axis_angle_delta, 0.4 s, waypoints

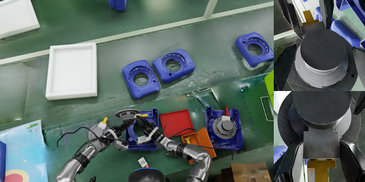R 362 15 170, 71 70 8, -2 -10 99, 38. L 336 64 175, 59 -73 -35, 0 43 -90, 68. Camera 47 34 1167, 42 -2 -91, -6 -100 0

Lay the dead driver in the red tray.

right position: -0.1 0.1 -0.1; rotation: -0.57 -0.13 0.81 0.2; gripper: 0.0
left position: -2.8 3.1 1.4; rotation: -0.51 0.75 0.41 6.3; gripper: 6.8
